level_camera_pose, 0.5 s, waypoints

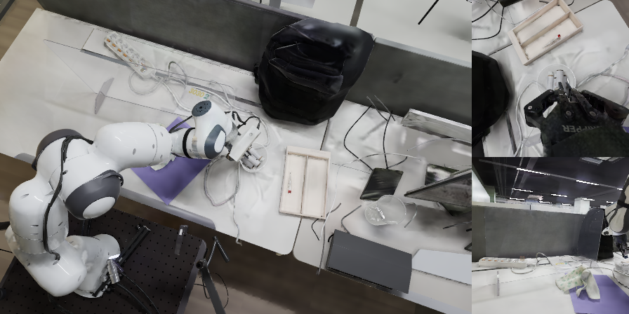R 43 1126 367, 44 88 -16, -63 18 -76, 14. Camera 1243, 0 95 30, 100 0 0
R511781342544588484437518424014

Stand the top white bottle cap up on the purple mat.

R514796342541589478437510423034
